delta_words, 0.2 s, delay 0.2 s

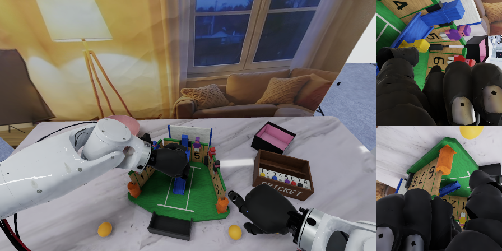R 144 478 172, -22 97 14, 28 20 -94, 54, tips -69 -99 192, -58 -167 207, -50 -116 104, -25 -109 113, -14 -106 107. L -39 473 327, 13 80 59, 98 0 -22, 29, tips -22 119 208, -9 145 208, -23 116 122, -2 109 119, 11 106 111. Camera 619, -1 69 72, 100 2 0

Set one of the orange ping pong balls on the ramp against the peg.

R right 3 down 46 near 15 tipnear 1 ccw 2 open 3t501499500i501501500 L right 0 open 3i500500500
